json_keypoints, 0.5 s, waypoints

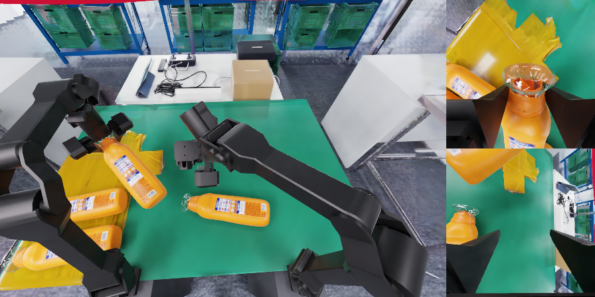R 313 38 209, 52 36 -77, 83 1 56, 86. L 377 356 165, 14 18 -97, 73 -68 -2, 48. Camera 5 -26 641, 59 -1 -80, -2 -100 0
{"right": {"points": [249.9, -5.4, 302.0, 268.8, 37.4, 179.5, 356.3, 38.6, 239.3]}, "left": {"points": [359.6, 334.4, 281.8, 401.7, 332.3, 164.3, 351.9, 379.2, 165.6]}}

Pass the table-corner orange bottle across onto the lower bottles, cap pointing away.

{"right": {"points": [249.9, -5.4, 302.1, 268.8, 37.4, 179.6, 356.3, 38.7, 239.4]}, "left": {"points": [325.1, 479.5, 283.4, 319.6, 490.1, 163.4, 313.8, 513.2, 168.2]}}
